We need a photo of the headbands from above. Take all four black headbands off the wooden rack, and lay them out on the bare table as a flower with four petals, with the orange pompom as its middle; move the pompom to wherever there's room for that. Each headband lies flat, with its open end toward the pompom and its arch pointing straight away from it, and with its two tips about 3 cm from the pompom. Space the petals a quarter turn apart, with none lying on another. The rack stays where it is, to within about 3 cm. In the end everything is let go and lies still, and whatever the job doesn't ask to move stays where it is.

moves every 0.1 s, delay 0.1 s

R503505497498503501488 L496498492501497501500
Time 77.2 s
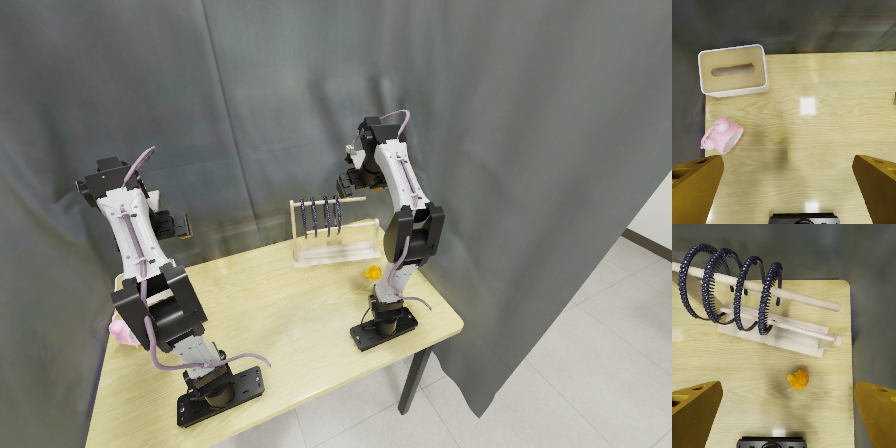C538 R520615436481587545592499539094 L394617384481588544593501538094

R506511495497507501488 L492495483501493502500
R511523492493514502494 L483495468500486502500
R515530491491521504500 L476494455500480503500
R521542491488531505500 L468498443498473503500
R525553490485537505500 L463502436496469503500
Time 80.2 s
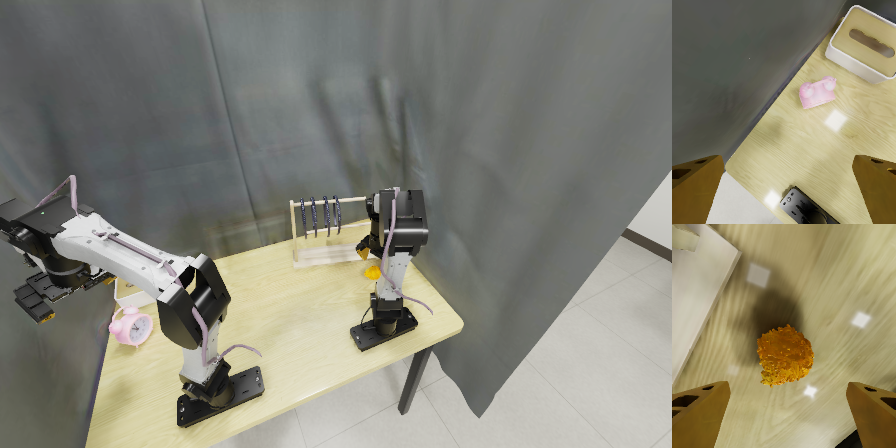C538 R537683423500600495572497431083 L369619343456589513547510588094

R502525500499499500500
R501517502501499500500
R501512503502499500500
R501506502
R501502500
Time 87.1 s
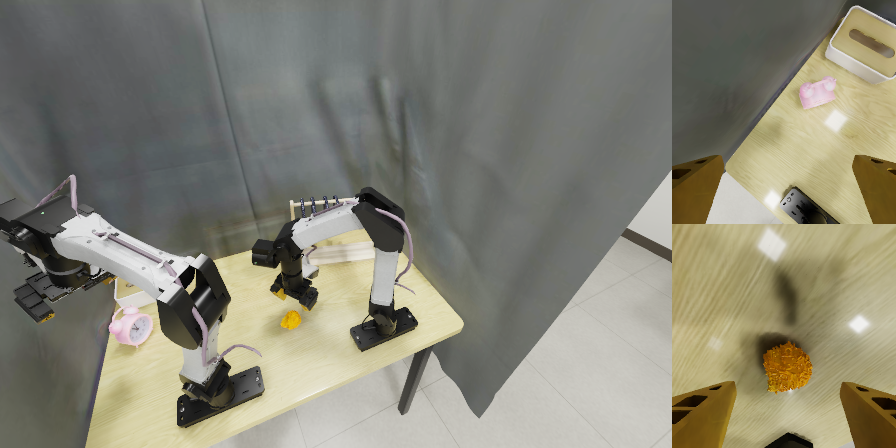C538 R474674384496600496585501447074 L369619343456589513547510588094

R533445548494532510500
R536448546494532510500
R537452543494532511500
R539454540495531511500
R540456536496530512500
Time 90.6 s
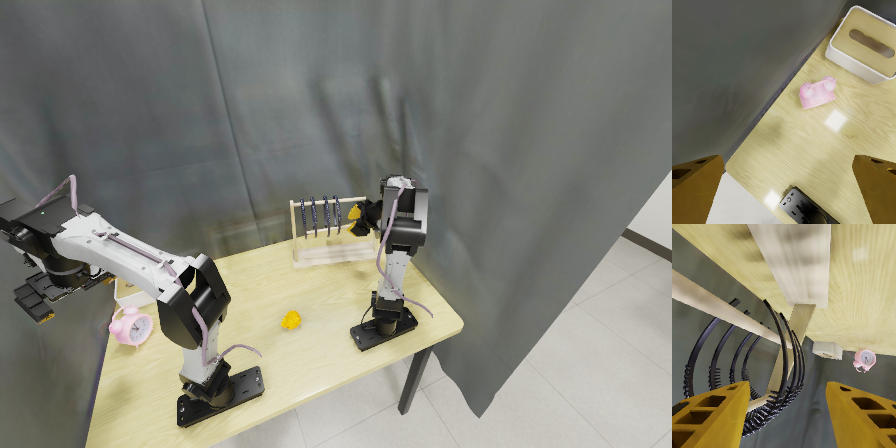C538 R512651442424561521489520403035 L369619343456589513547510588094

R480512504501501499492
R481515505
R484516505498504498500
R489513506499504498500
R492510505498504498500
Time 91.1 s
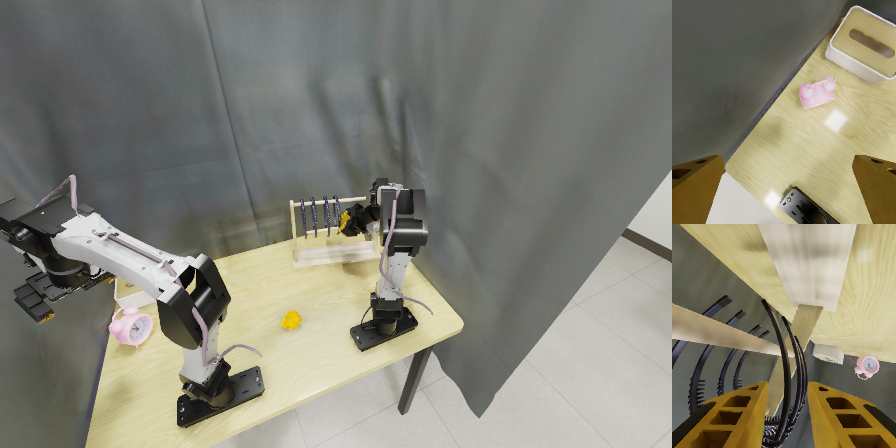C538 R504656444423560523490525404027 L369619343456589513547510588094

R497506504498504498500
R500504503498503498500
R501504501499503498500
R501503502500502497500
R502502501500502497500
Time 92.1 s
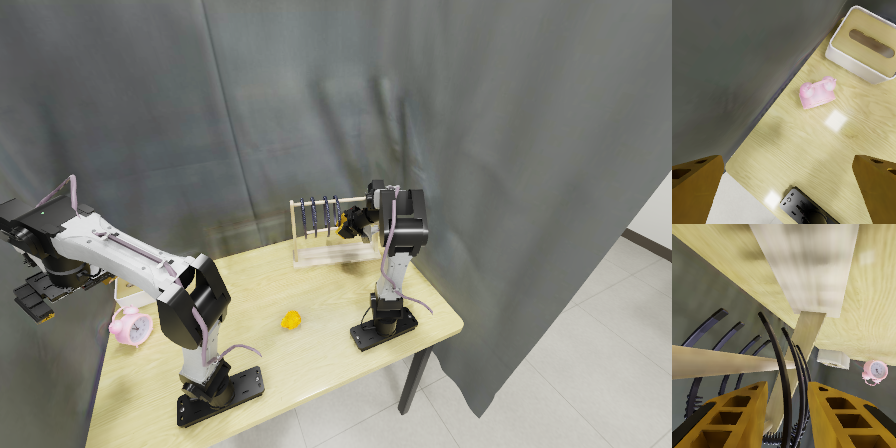C538 R503658445426562525487523404027 L369619343456589513547510588094

R500498501
hold
hold
R500498500500499501473
R500499500500499501473
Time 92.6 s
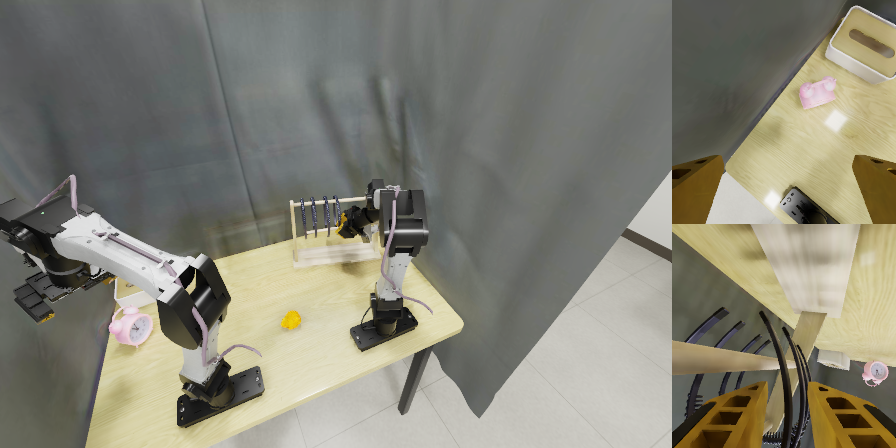C538 R503658445426562525487524404008 L369619343456589513547510588094

R500499500500500501493
R500499500500500501495
R500499500500500501495
R500499500500500501495
hold
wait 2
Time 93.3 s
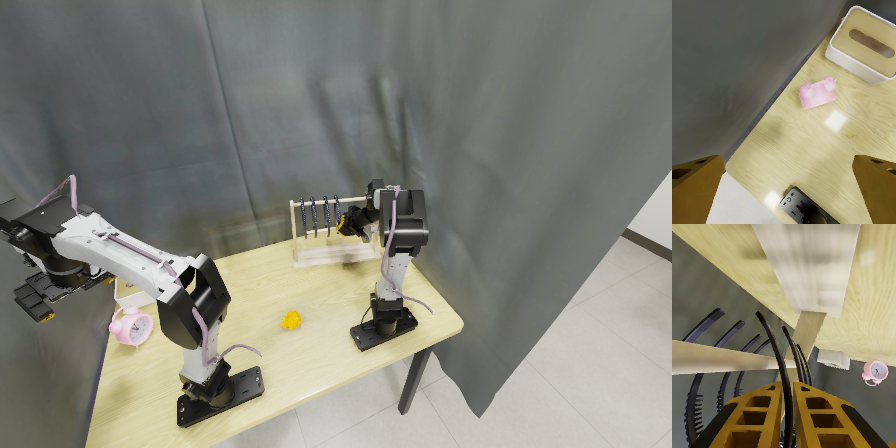C538 R503658445425562525487524404006 L369619343456589513547510588094

hold
R500498500498500500507
R500497500497499499500
R500495499495499499500
R500492501496499499500
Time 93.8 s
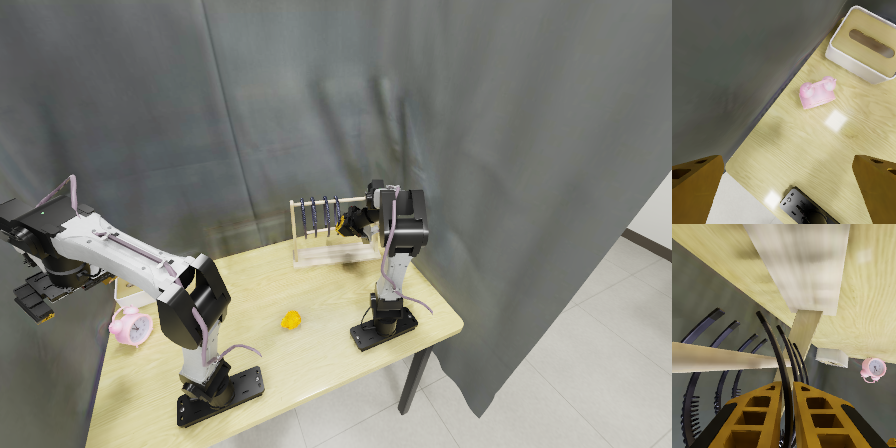C538 R503657443425562523487520403006 L369619343456589513547510588094

R500493501496499498500
R501495500495499498500
R501495500495499498500
R501495499495499498500
R501494499496499497500
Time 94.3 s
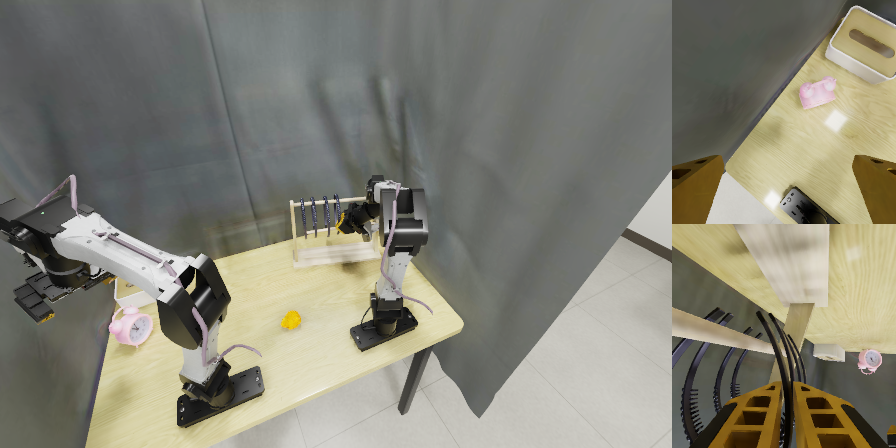C538 R503653441425564518487512402006 L369619343456589513547510588094

R501493498496499497500
R501492497497499497500
R501491496497499497500
R501487497498498497500
R500483499499498497500
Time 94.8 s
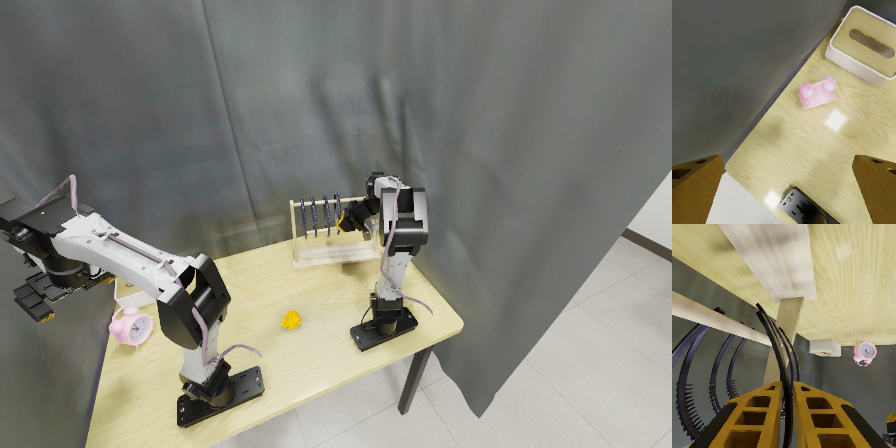C538 R503649438425565513488505401006 L369619343456589513547510588094

R499481504501498497500
R498482507501498497500
R498483509501498497500
R498484510500498497500
R497481512499499496500
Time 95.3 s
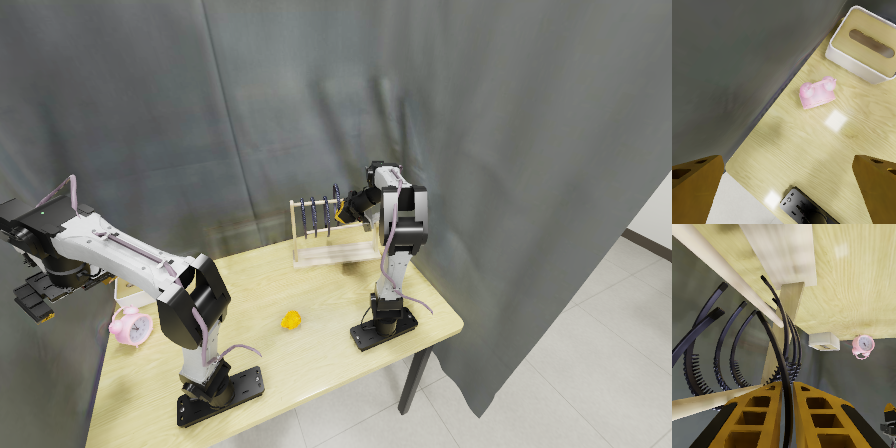C538 R503640440426566512489506401006 L369619343456589513547510588094

R496477513499499496500
R496475514499499497500
R497475514
R498479511498500497500
R498481509
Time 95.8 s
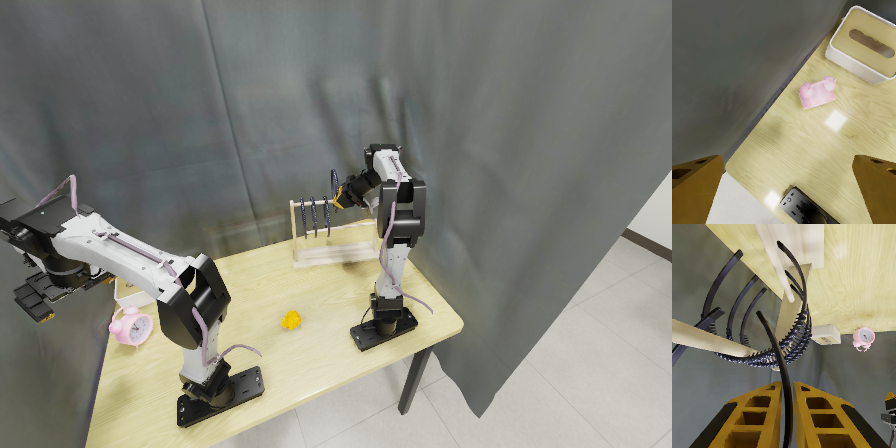C538 R501627445426566512490507401006 L369619343455589513547510588094

R498487507
R498491507
R499495506498501498500
R499496506498501498500
R499495506497500498500
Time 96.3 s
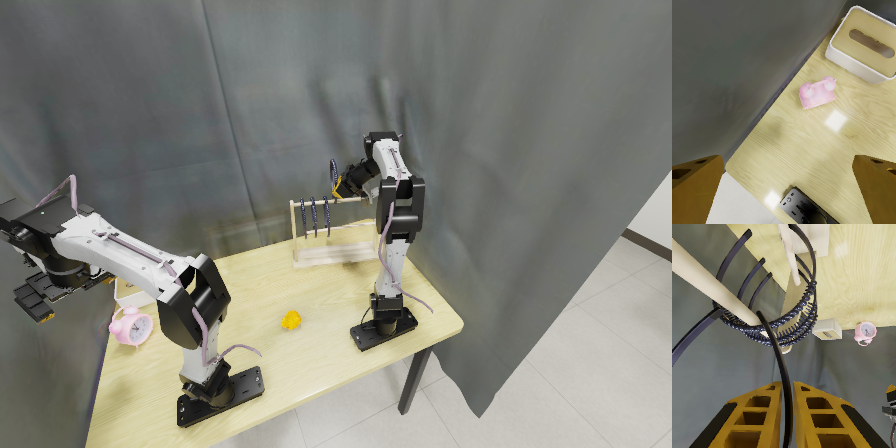C538 R501621446426566512490507401006 L369619343455589513547510588094

R498494507497500498500
R498492506499500498500
R498490503501499498500
R499484494507496497500
R499479488513492497500
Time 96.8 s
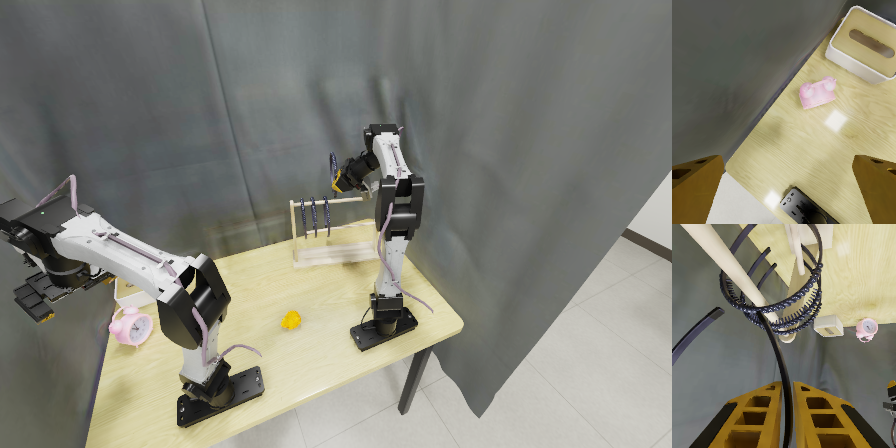C538 R500615447426566513491509401006 L369619343455589513547510588094

R499477479521485496500
R499473471530480495500
R497481471536472494500
R495493474538466492500
R494515479536460491500
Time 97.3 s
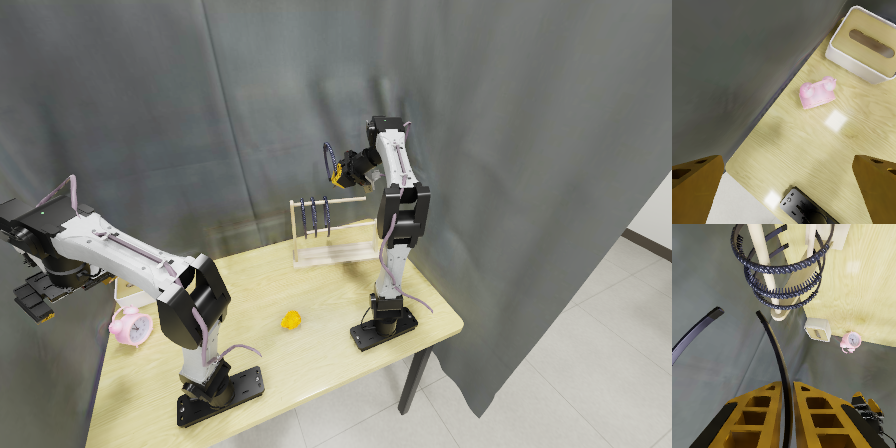C538 R500606438425564519514543411006 L369619343455589513547510588094

R494529483535456490500
R494530482538453490500
R494526478541451491500
R493524475542450493500
R492524473542449494500
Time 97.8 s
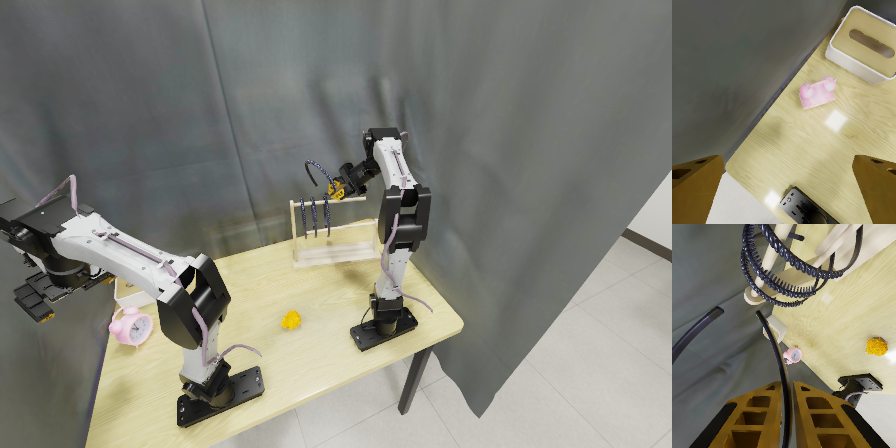C538 R498617431426567506558569457006 L369619343455589513547510588094

R492529471541448496500
R492534470540447497500
R491540467539446499500
R489544465539445501500
R490551463537448504500
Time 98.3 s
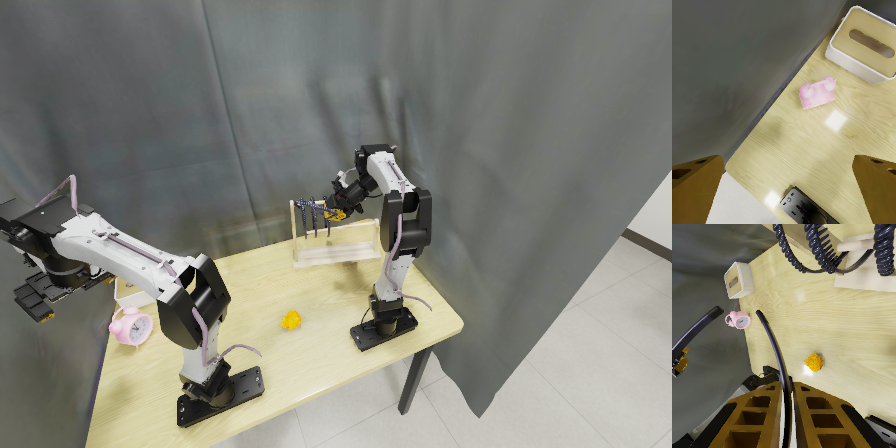C538 R494630418428568488562571532006 L369619343455589513547510588094

R492556463535452505500
R502564463528460507500
R510571464522466509500
R513573464518468510500
R512570466517469512500
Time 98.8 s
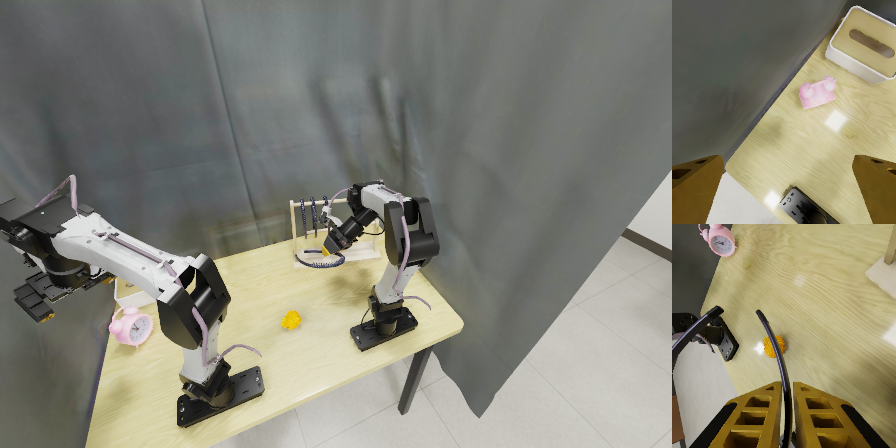C538 R494658403431568475528558577006 L369619343455589513547510588094

R504560472518465512500
R498554476517462510500
R492548483517460508500
R490547485517459506500
R494543489515467504500
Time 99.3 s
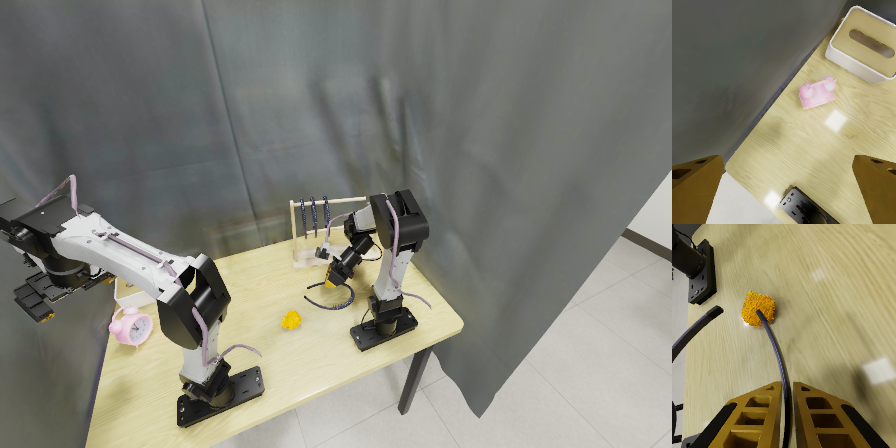C538 R492680396437566459483539590006 L369619343455589513547510588094

R498540492512476502500
R501530494509485501500
R503522494506491500500
R504514493502494499500
R504510492499496498500
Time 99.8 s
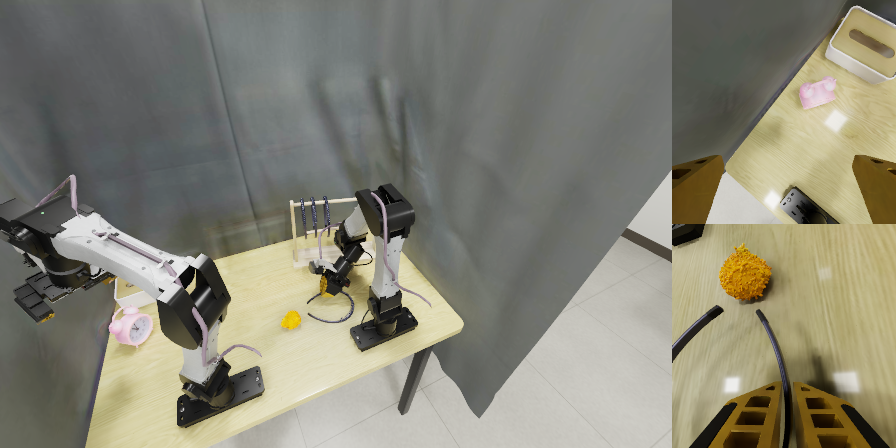C538 R491689397442570458464523590006 L369619343455589513547510588094

R504508491498497498500
R504507492498497498500
R504507492498497498500
R504507492498498497500
R503506493498498498500
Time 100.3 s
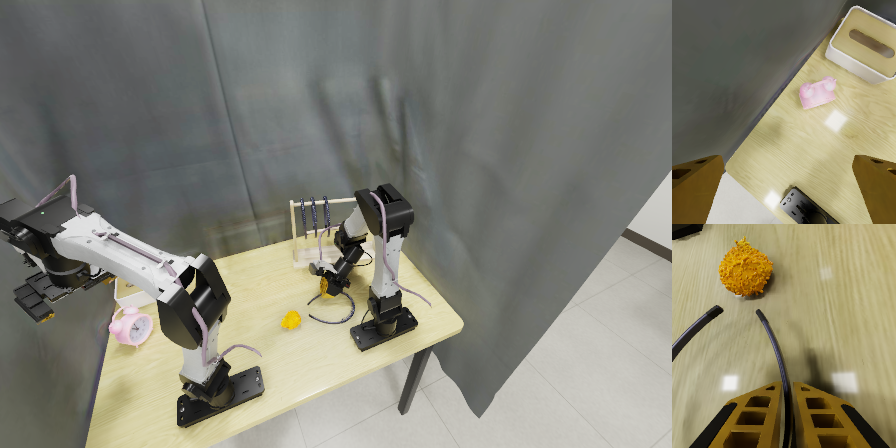C538 R491690396443570457462524589006 L369619343455589513547510588094

R502504495
R501502498
hold
hold
hold
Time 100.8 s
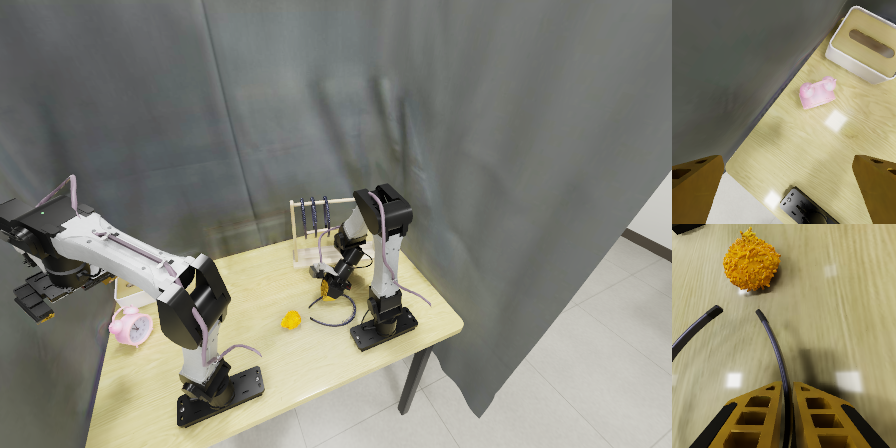C538 R492691395444570456462526589006 L369619343455589513547510588094

R499497501501500500523
R499494502502500500523
R499489504503501501512
R498484506504501502500
R500478506504502502500
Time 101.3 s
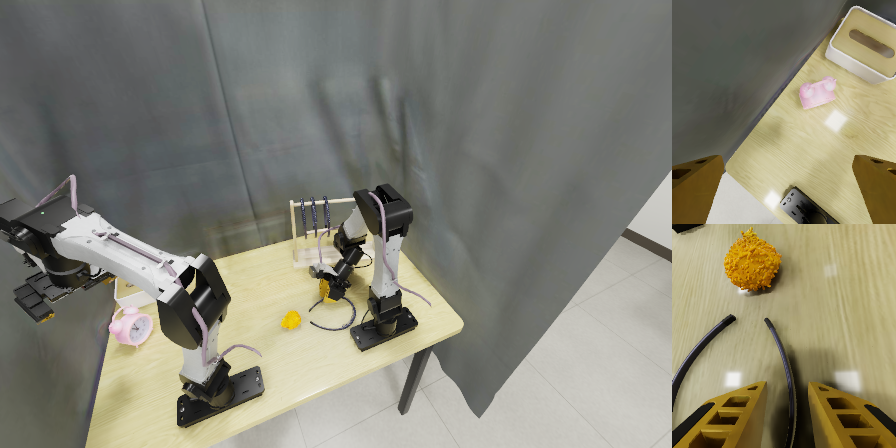C538 R492690395445571456461525589028 L369619343455589513547510588094

R502475507504503503500
R506478510505506505500
R509481512506508506500
R512486511505510508500
R514490507503511508500
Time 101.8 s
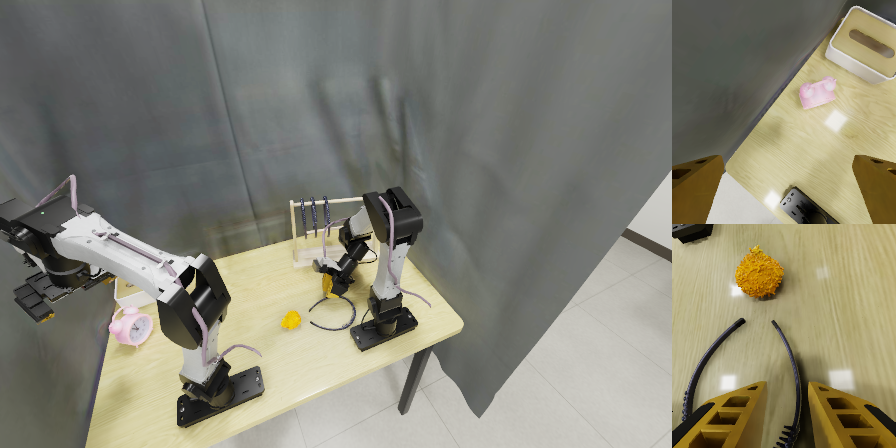C538 R495684397440571463466520592028 L369619343455589513547510588094

R510489509503510508500
R505486513503508508500
R500476523505508508500
R497467532506508508500
R498452549511512510500
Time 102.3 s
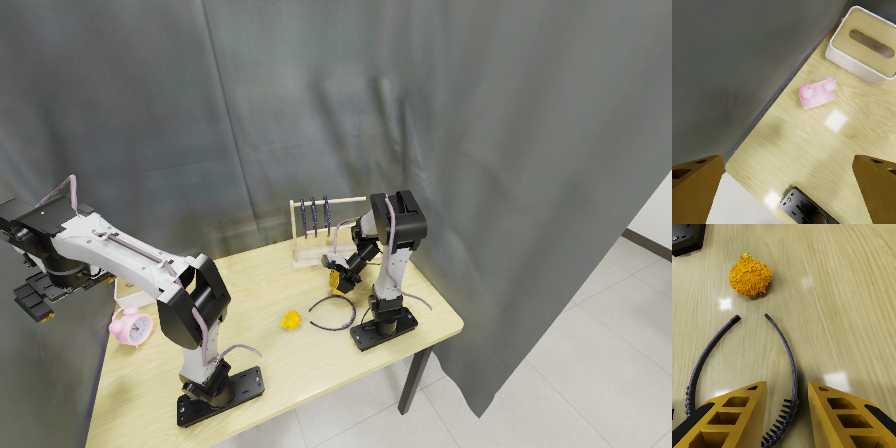C538 R498681400432567470475518595028 L369619343455589513547510588094

R501441558513515512500
R508436556514517514500
R513435551514517516500
R515441541513516516500
R514445535513514515500
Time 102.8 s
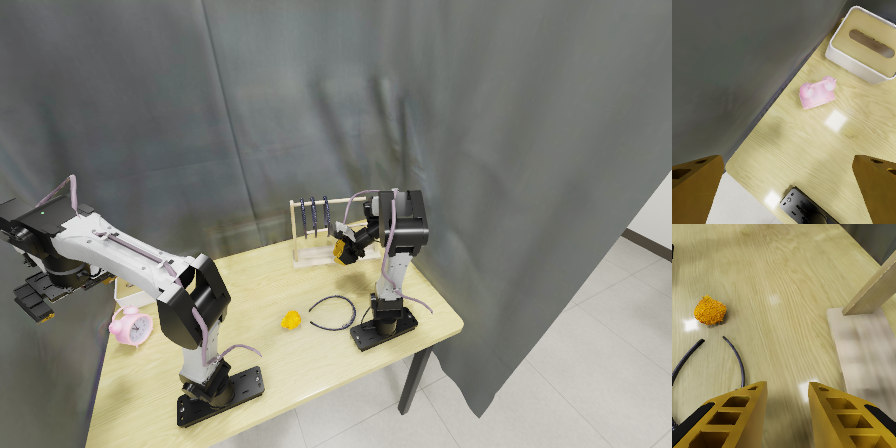C538 R502662420420560495495502600028 L369619343455589513547510588094

R511456531509511515500
R508464532506510516500
R506474536505508519500
R506482540503508521500
R503483536506506518500
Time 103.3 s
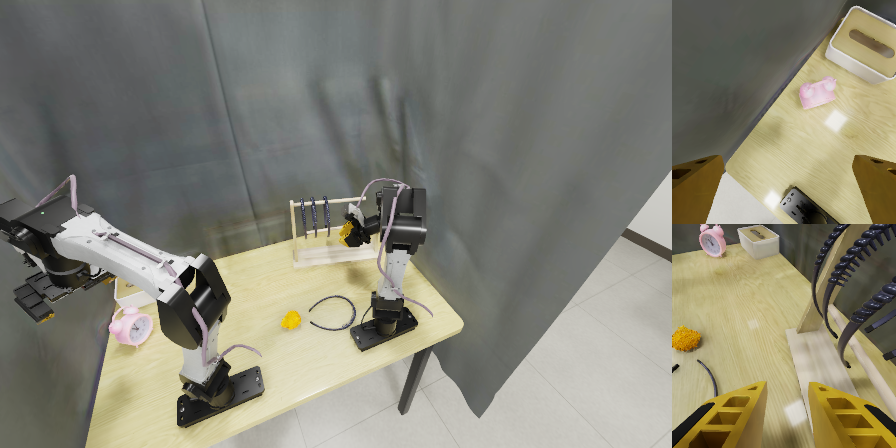C538 R506654432411545507508499600028 L369619343455589513547510588094

R499480530508505515500
R495478521507504511500
R493481515503503509500
R493486508499503507500
R492490504497502506500
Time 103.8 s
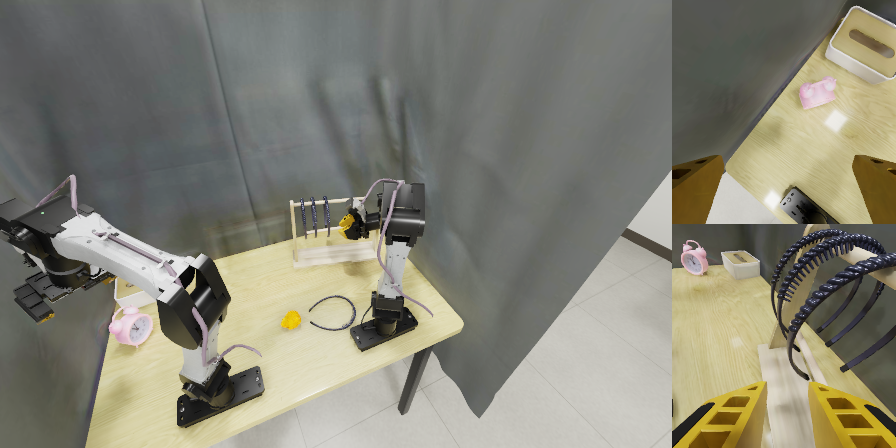C538 R505652441407534515512489599028 L369619343455589513547510588094

R495492500496502505500
R497491498496502504500
R498490498498501503500
R499490499499501503500
R499489499
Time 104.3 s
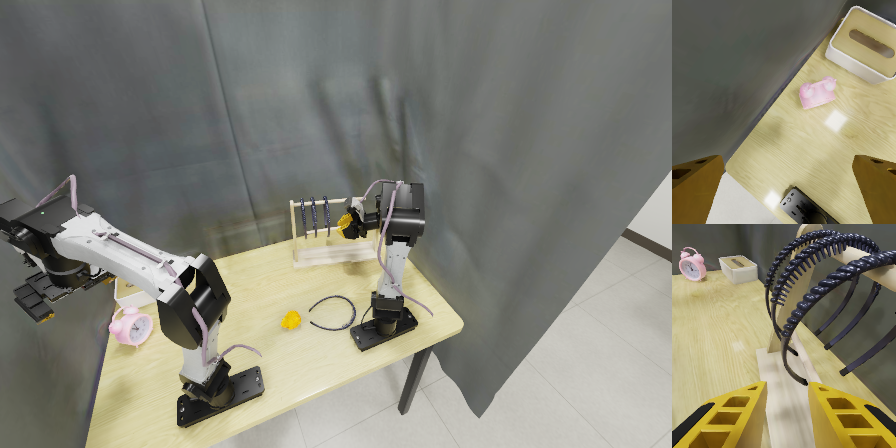C538 R504653441407533515513492599028 L369619343455589513547510588094

R499489499500501503500
R499490499
R499493499
R500497500
hold
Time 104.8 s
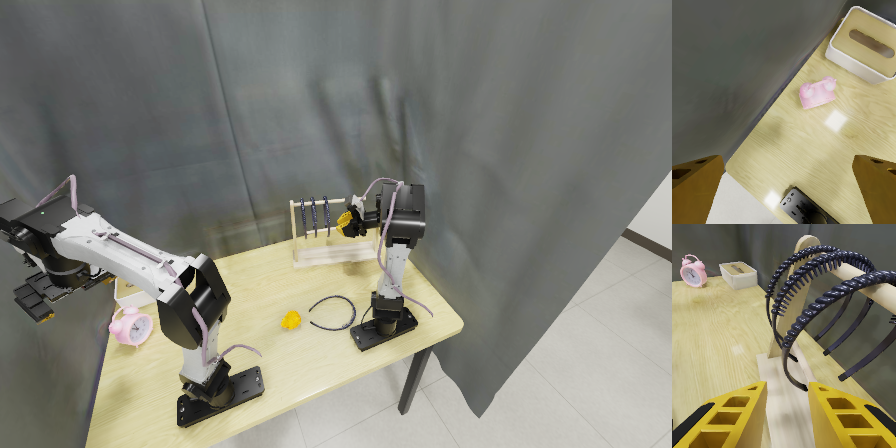C538 R503650441406531516514493599028 L369619343455589513547510588094

hold
hold
R496501499
R492501498501499500500
R486503498
R483507499
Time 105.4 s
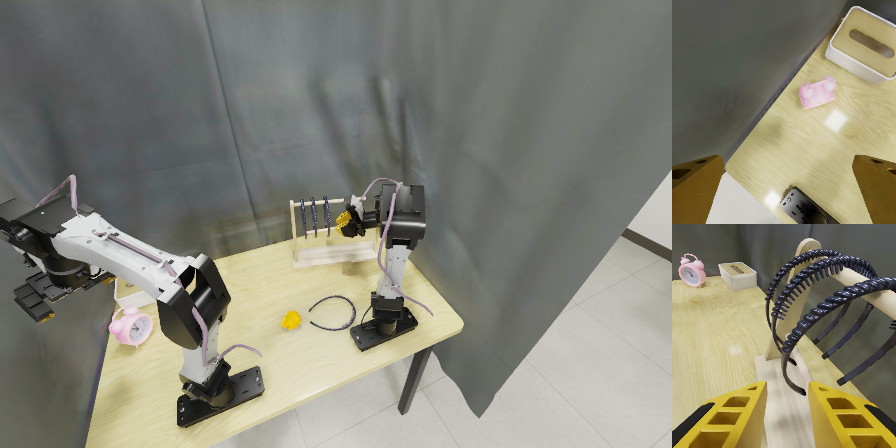C538 R501650441406530516513488598028 L369619343455589513547510588094

R483509499495500500500
R485511499492501499500
R489510501493502499500
R492509502494503498500
R496507502494503498500
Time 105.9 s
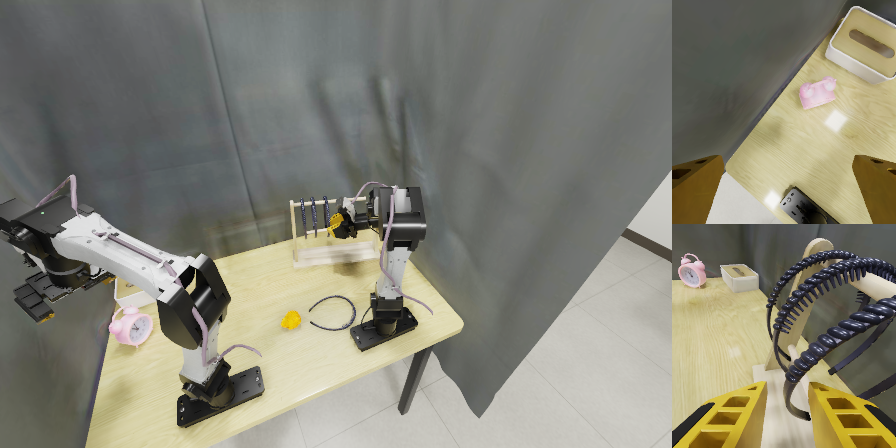C538 R495652441405528515512489599028 L369619343455589513547510588094

R498505501495502497500
R500504501497502497500
R500504502499502497500
R501504502
R501504501
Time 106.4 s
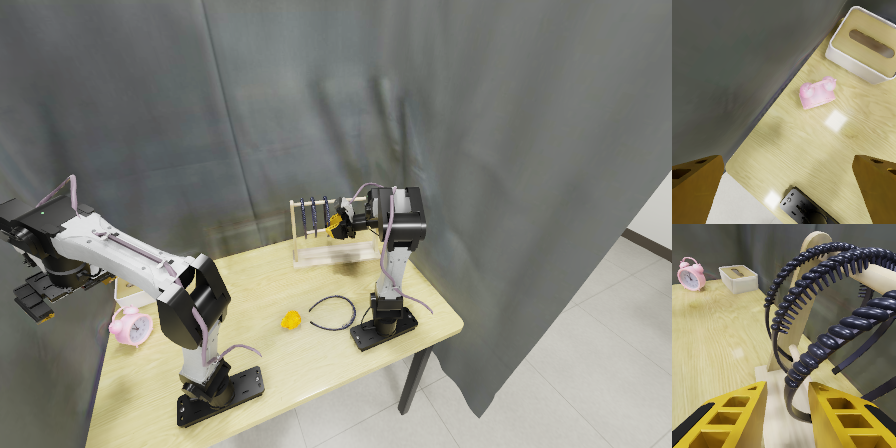C538 R494653442406529515513493599028 L369619343455589513547510588094

R501503501
R500502500
hold
hold
hold
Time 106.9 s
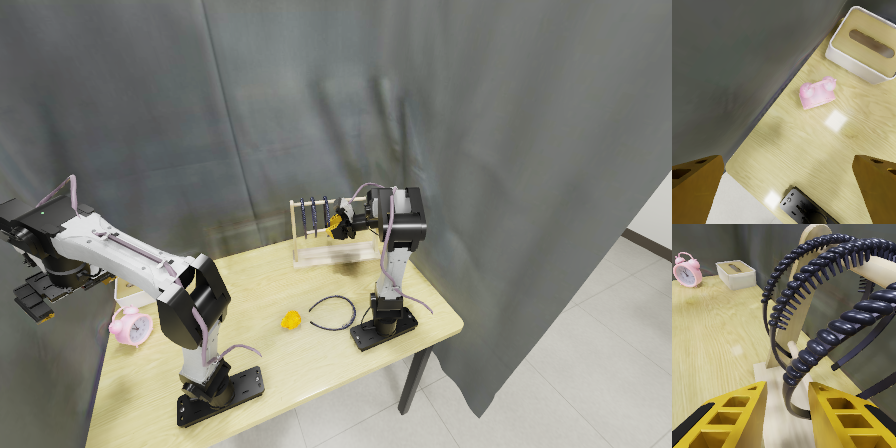C538 R494654442406531516514492599028 L369619343455589513547510588094

hold
hold
R500500500500499501472
R500500500500499501472
R500500500500499501492
hold
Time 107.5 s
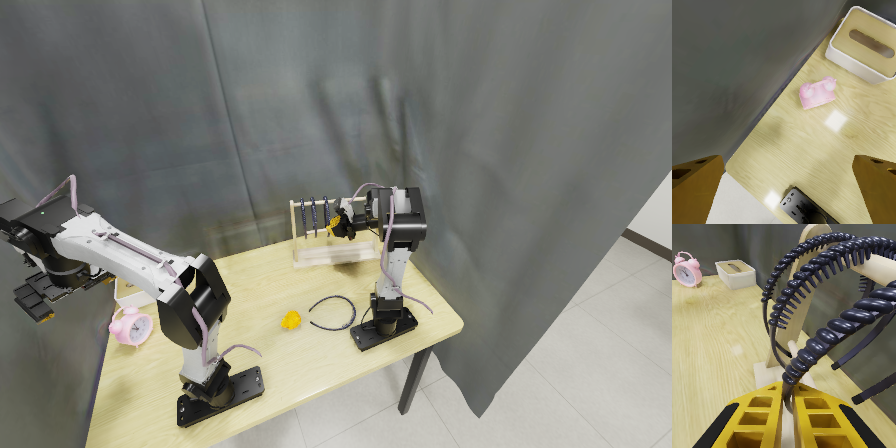C538 R494654442406531516514493599004 L369619343455589513547510588094

hold
hold
hold
hold
hold
hold
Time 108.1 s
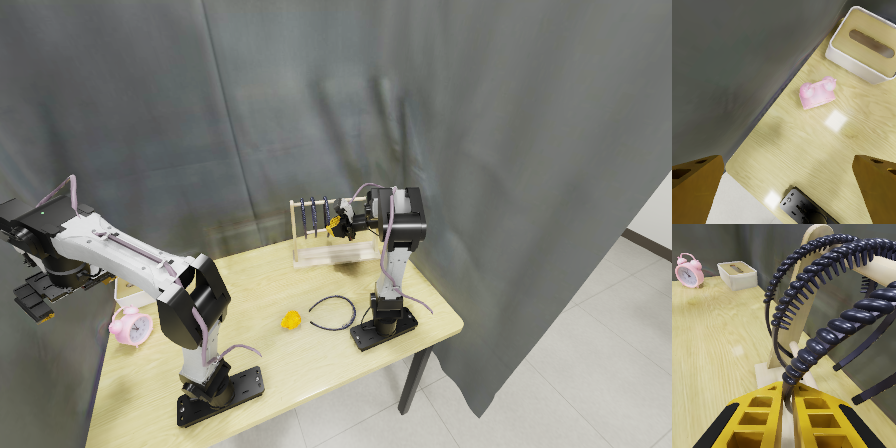C538 R494654441406531515513493599004 L369619343455589513547510588094

R501500502
R501500502
R500500502
R500499502
R501499502
R501499502
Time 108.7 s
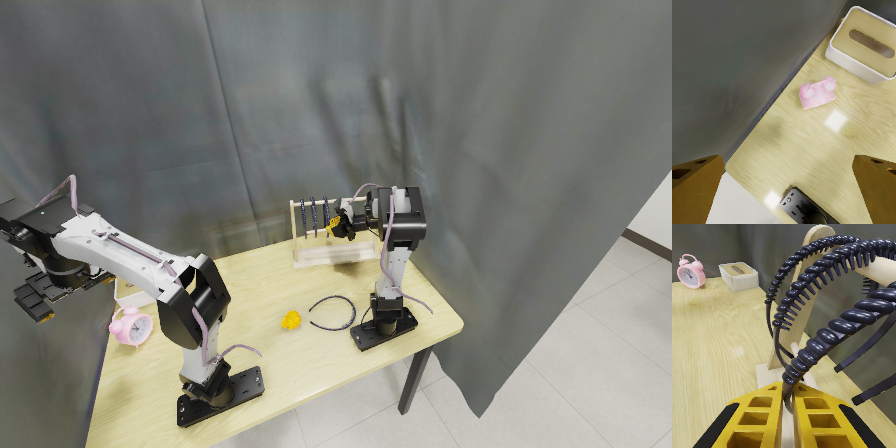C538 R494654441406530514513493599004 L369619343455589513547510588094

hold
hold
hold
R500494500500501499507
R500489498498502499500
R500485496496503499500
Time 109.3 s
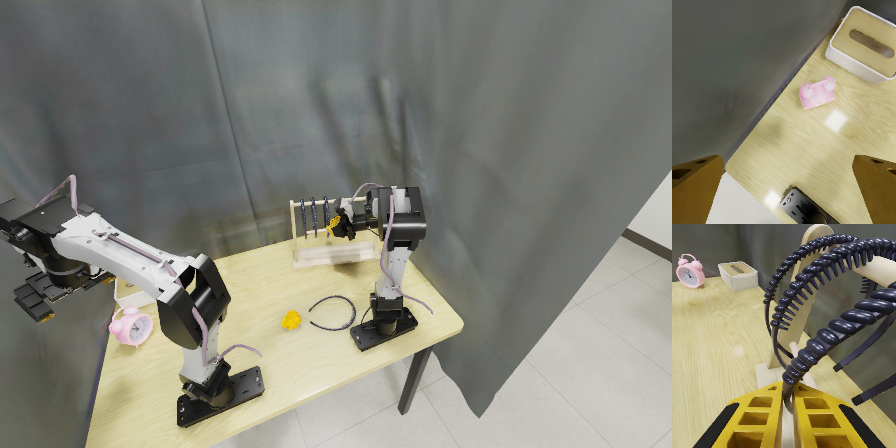C538 R494653441406531515514494599004 L369619343455589513547510588094

R499482494495503498500
R499480494494503499500
R498480493493503499500
R497480492492503499500
R497478492492503499500
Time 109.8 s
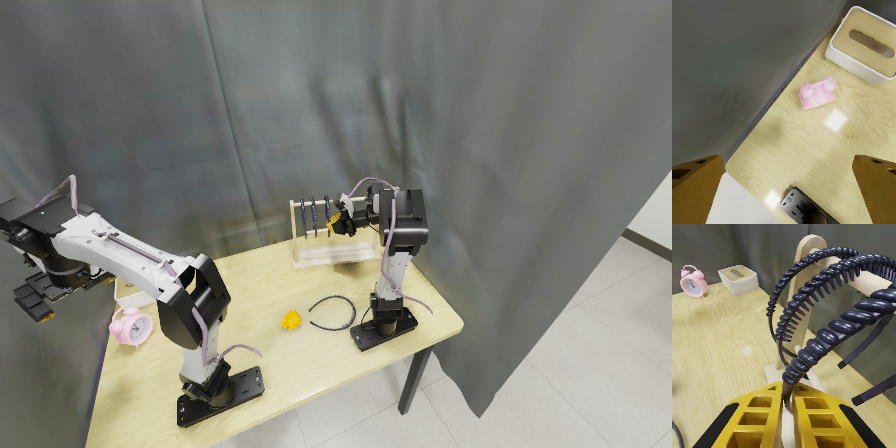C538 R495649439407535515518506598004 L369619343455589513547510588094

R496476495494504499500
R496475497495504500500
R496475500496503500500
R496475503497503500500
R495470507499503500500
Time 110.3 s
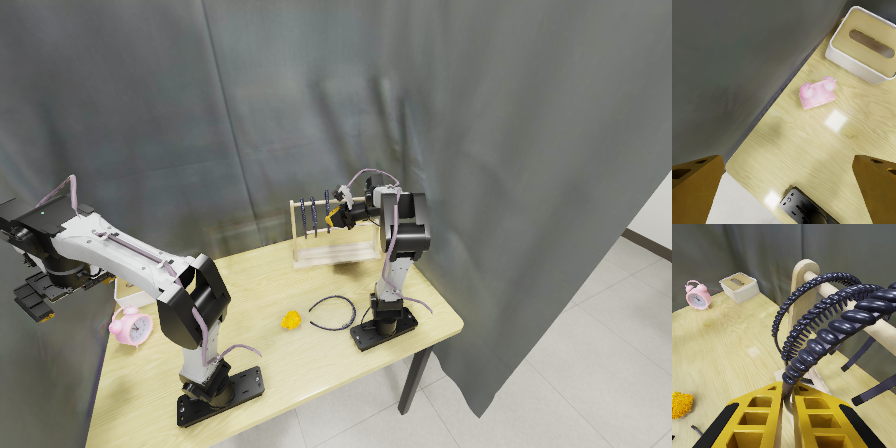C538 R494641440409537516522513597004 L369619343455589513547510588094

R494464509499503500500
R495457511
R495453513498502500500
R496459513
R496466511
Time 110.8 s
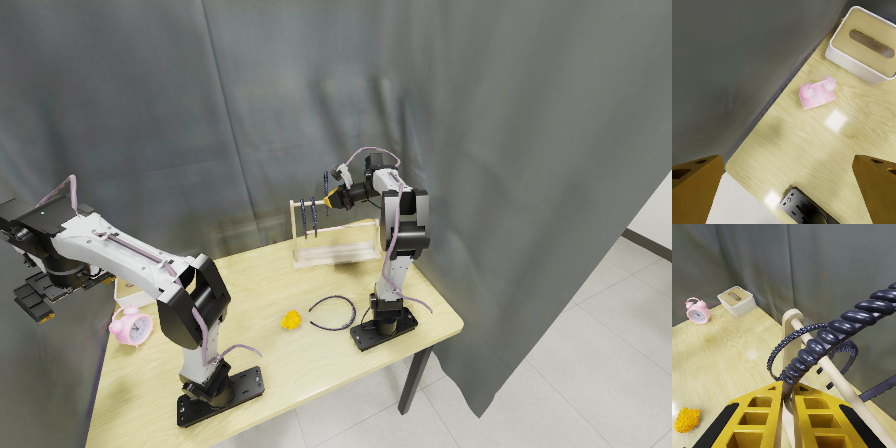C538 R493623445409538519526514596004 L369619343455589513547510588094

R496472507
R496474504
R492473496505498499500
R489472490510497497500
R483468476518494493500
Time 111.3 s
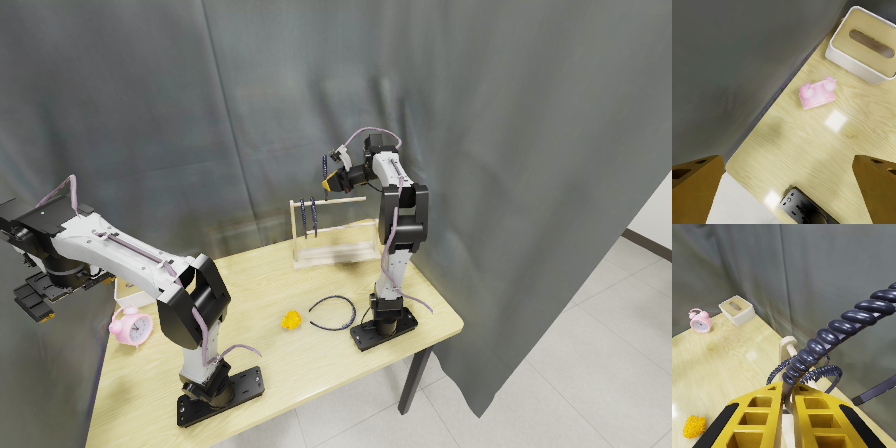C538 R491612447410538519525512596004 L369619343455589513547510588094

R481462465525492490500
R479462453532489487500
R479466448536488484500
R481491443533486480500
R484511441530486477500
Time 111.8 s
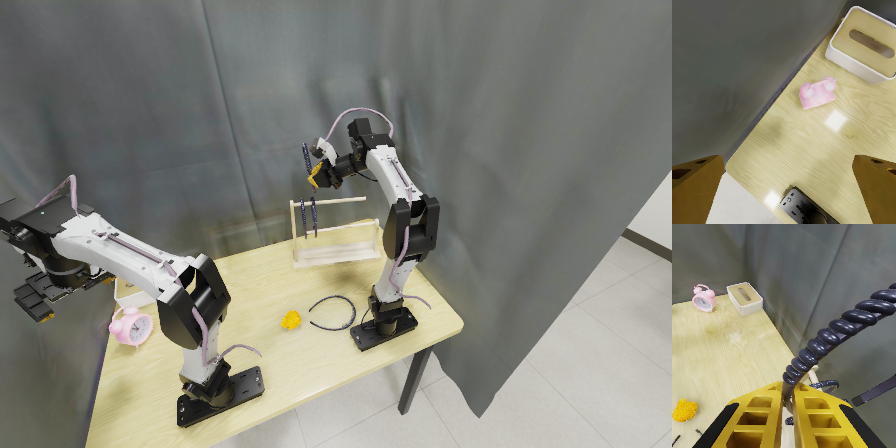C538 R480600428413547516506477597004 L369619343455589513547510588094

R489532443527485474500
R493547446524485472500
R497558452523484472500
R500563457522484473500
R504567459522483474500
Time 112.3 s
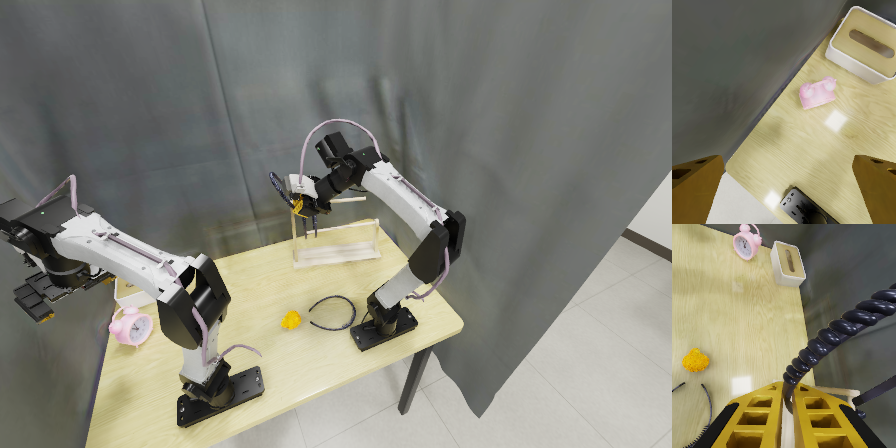C538 R474615400427568508467454583004 L369619343455589513547510588094

R505568461522482475500
R507568463522481477500
R508567465522480478500
R511567466522479480500
R513566467523479481500
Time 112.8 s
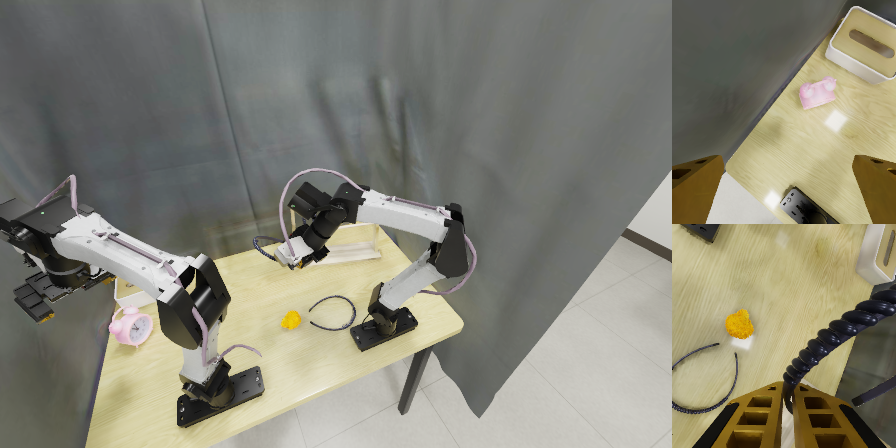C538 R475642379451587505427456553004 L369619343455589513547510588094

R517565468523478483500
R519564469524477485500
R521563471524477486500
R523563473524477487500
R524555478523479490500
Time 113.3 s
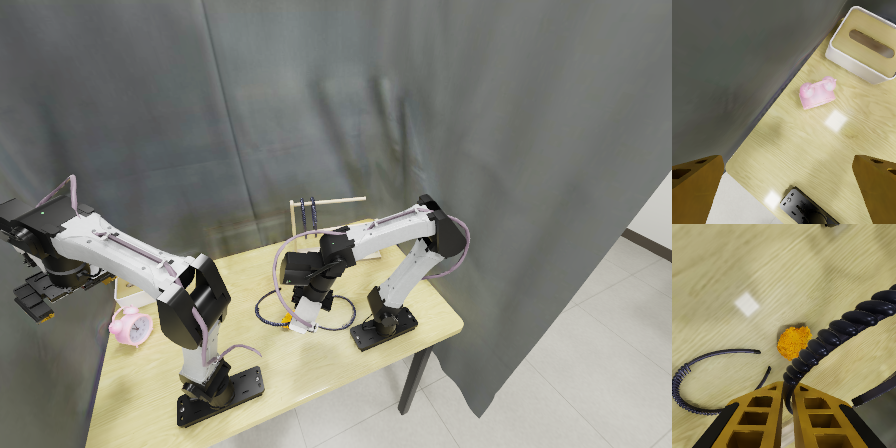C538 R482668360468594512406467507004 L369619343455589513547510588094

R524549482521481493500
R520542488518484497500
R518539492516487498500
R513535499512492500500
R509532504508496502500
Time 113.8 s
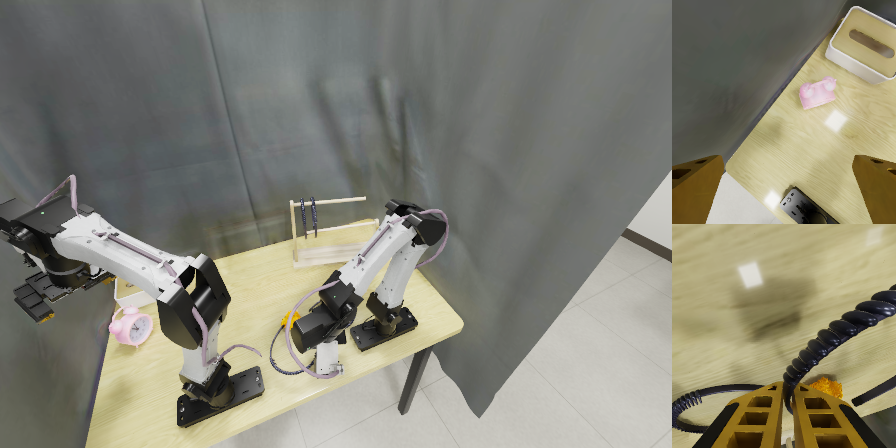C538 R489685351471593523406476475004 L369619343455589513547510588094

R505524507505499503500
R504518507503500503500
R503511506503500502500
R505507507503500501500
R505506507503501501500
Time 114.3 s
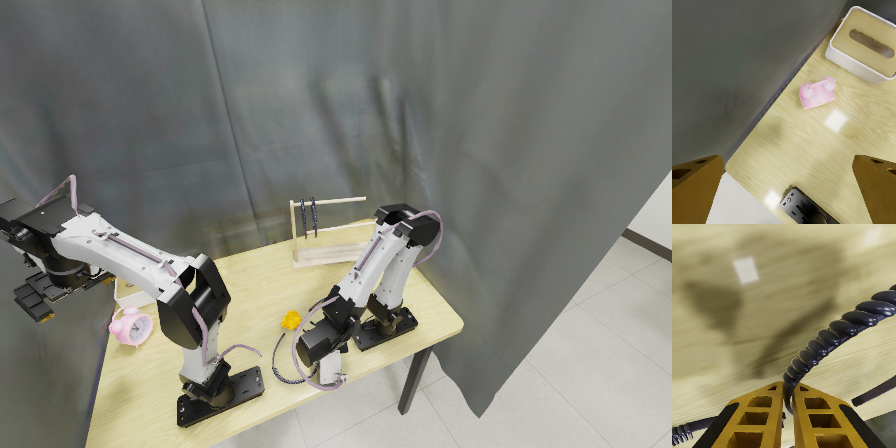C538 R489691351468592524407474474004 L369619343455589513547510588094

R505505507503501501500
R505505506503500501500
R504505506
R503504505
R501502503
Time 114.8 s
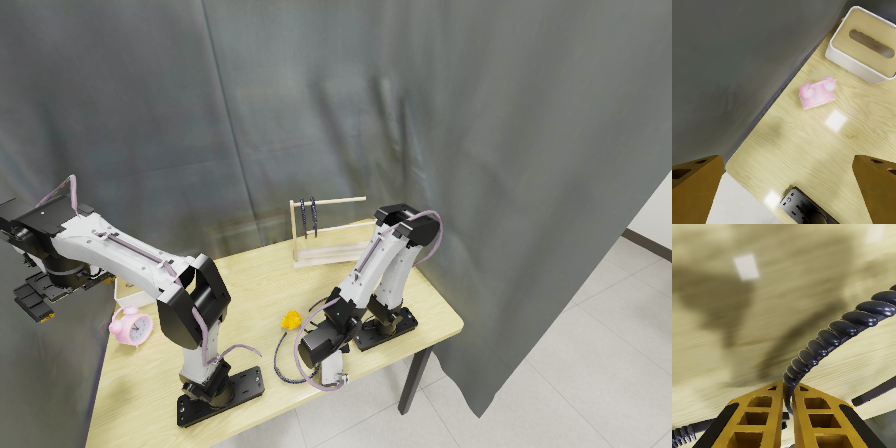C538 R490692352468591526407475473004 L369619343455589513547510588094

R501501502
hold
hold
hold
hold
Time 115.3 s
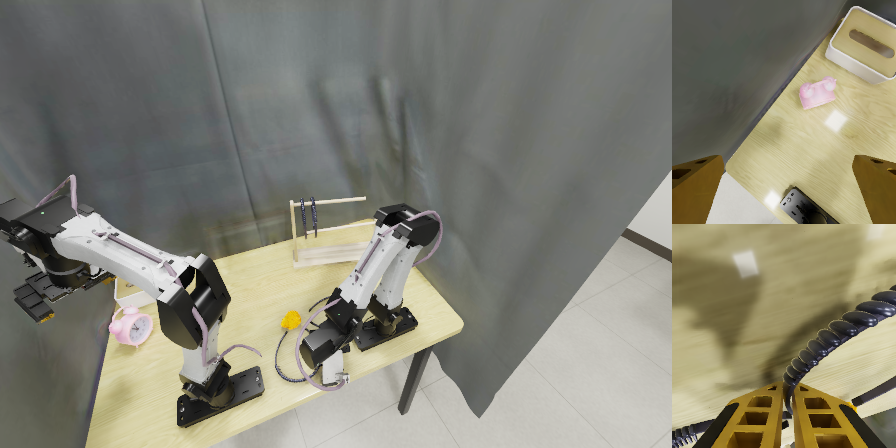C538 R490692353467591527407474473004 L369619343455589513547510588094

R498502497
R495505494501500499500
R494504493501500499500
R491501491499501500500
R493500492
R495500493
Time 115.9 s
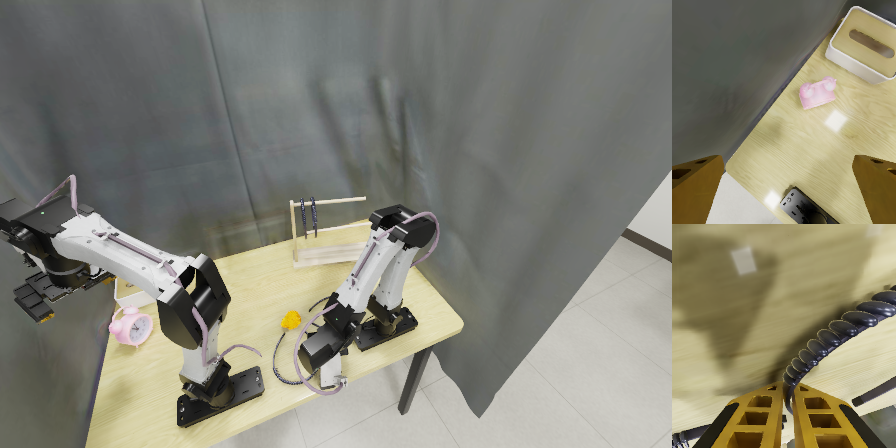C538 R488693352466590529408474473004 L369619343455589513547510588094

R497500494
R497500493
R497500494
R497500493
R497500493
R497500493
R497498492
R498496490
R497496490
R497496490
R497497492
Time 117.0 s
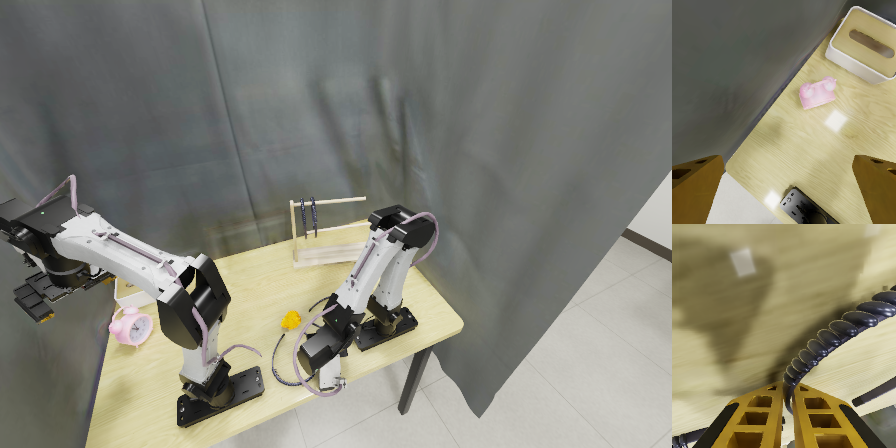C538 R488693351466590528407473473004 L369619343455589513547510588094

R497497492
R497497493
R497497493
R498497494
R499498497
